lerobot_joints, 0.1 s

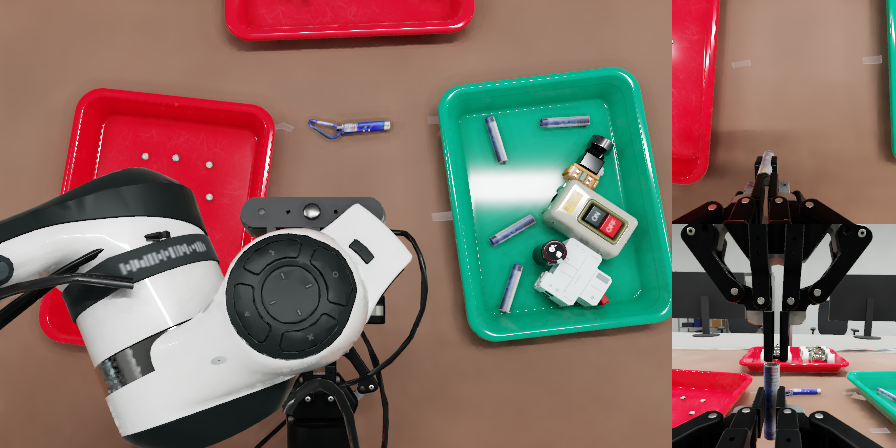R joints 75 48 12 -111 -99 84 156, 308 15 109, 100 -1 0, -1 -100 0, 13. L joints -31 21 -28 -114 11 131 -65, 312 12 158, -1 0 -100, -1 -100 0, 8. Camera 307 -18 865, 14 2 -99, -2 -100 -2
{"right_j1.pos": 75.0, "right_j2.pos": 47.5, "right_j3.pos": 11.8, "right_j4.pos": -110.8, "right_j5.pos": -98.9, "right_j6.pos": 84.2, "right_j7.pos": 156.4, "right_grip.pos": 14, "left_j1.pos": -31.0, "left_j2.pos": 20.6, "left_j3.pos": -28.2, "left_j4.pos": -114.0, "left_j5.pos": 10.9, "left_j6.pos": 130.9, "left_j7.pos": -65.0, "left_grip.pos": 9}

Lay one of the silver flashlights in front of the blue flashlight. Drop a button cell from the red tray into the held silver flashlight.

{"right_j1.pos": 75.0, "right_j2.pos": 47.5, "right_j3.pos": 11.8, "right_j4.pos": -110.8, "right_j5.pos": -98.9, "right_j6.pos": 84.2, "right_j7.pos": 156.4, "right_grip.pos": 0, "left_j1.pos": -30.9, "left_j2.pos": 19.9, "left_j3.pos": -28.3, "left_j4.pos": -114.8, "left_j5.pos": 10.9, "left_j6.pos": 131.2, "left_j7.pos": -64.9, "left_grip.pos": 1}
